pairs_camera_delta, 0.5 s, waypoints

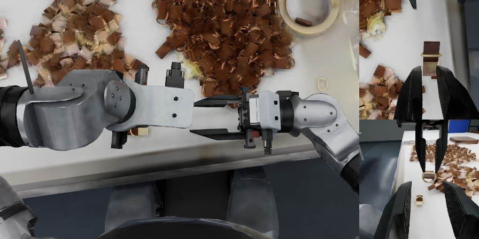R 26 -1 609, -100 2 -1, -2 -99 11, 32. L -40 -7 615, 29 9 95, -7 99 -8, 14. Camera 715, -3 -8 -100

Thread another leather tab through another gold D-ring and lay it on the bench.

R: position x=+30 y=-11 z=-10 rotation rx=+0.4 ry=+8.5 rz=-0.3 grip=+1 | L: position x=+0 y=-19 z=+17 rotation rx=+4.2 ry=-5.3 rz=+14.3 grip=-14
